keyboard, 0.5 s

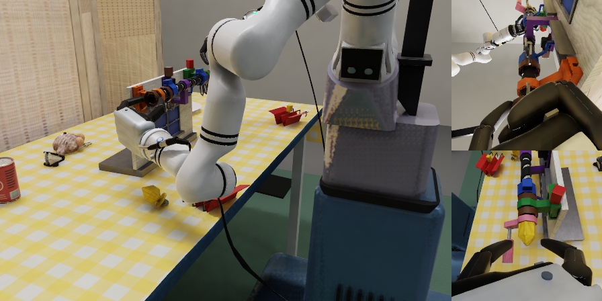R -31 169 1171, -21 70 -69, -92 9 37, 37, tips -7 71 134, -6 129 141, -14 89 85, -32 88 81, -51 93 79. L -158 198 828, 31 -50 81, -93 3 37, 33, tips 14 68 134, 15 124 141, 20 86 84, 37 87 77, 55 94 72. Camera 391, 0 35 93, 100 0 0

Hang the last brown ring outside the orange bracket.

R> z5 L> d1 w4 x33
